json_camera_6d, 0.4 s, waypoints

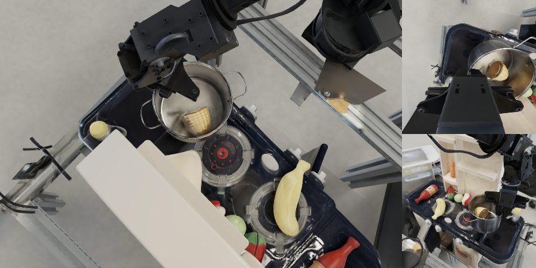R -49 -60 651, -1 14 99, 87 48 -6, 4. Camera 751, 0 -14 -99
{"arm": {"position": [-0.049, -0.060, 0.651], "rotation": [0.488, -0.863, 0.128, 0.873, 0.485, -0.057], "gripper": 0.004}}

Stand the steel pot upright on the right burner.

{"arm": {"position": [0.009, -0.030, 0.654], "rotation": [0.697, -0.710, 0.101, 0.717, 0.691, -0.091], "gripper": 0.000}}
